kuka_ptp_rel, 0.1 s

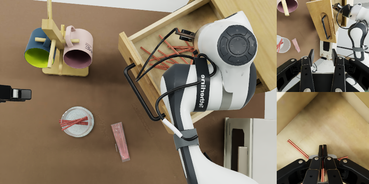R joints -1 33 3 -71 -8 122 17, 800 -370 228, 33 -6 -94, -19 -98 0, 3. L joints -4 5 -12 -97 -60 109 3, 593 55 398, 5 -86 -50, 3 -50 86, 45. Camera 553 -140 1010, 10 -8 -99, 5 -99 9

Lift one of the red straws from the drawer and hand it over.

R: PTP_REL {A1 -0.05, A2 -0.08, A3 0.05, A4 -0.28, A5 0.00, A6 0.34, A7 -0.08}
R: GRIP(0.0)
L: GRIP(44.7)
